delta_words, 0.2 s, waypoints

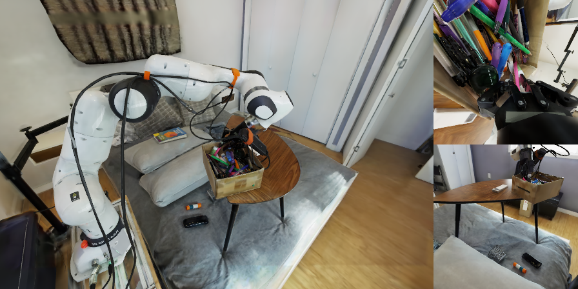R 29 479 659, -67 73 16, -74 -67 -2, 20. Camera 575, 0 58 82, 100 0 0

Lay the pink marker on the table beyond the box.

R left 7 down 1 near 1 tipright 1 close 20
